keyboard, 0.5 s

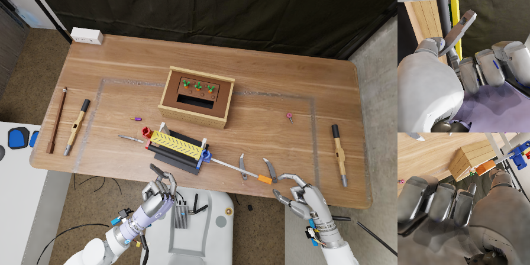R 263 702 12, -78 50 37, -43 0 -90, 34, tips -64 -138 231, -60 -181 231, -30 -142 132, -10 -145 128, 10 -152 121. L -120 708 48, -9 34 94, 80 -53 27, 6, tips -49 165 210, -50 180 213, -24 158 120, -4 160 116, 15 166 107. Camera 882, 0 96 27, 100 0 0

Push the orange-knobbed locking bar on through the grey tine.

R> z3 L> d46 f66 s20 i22 e27 j19 x6
